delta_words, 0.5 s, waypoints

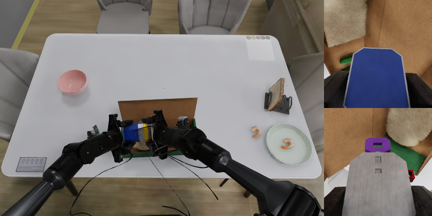R -42 700 304, -57 69 44, 11 60 -79, 62. L -104 714 306, 48 67 56, -10 -60 80, 53. Camera 896, 1 87 49, 100 -1 0

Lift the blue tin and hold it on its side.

R right 7 up 5 near 5 tipaway 0 open 21 L up 1 away 1 tipaway 0 close 10
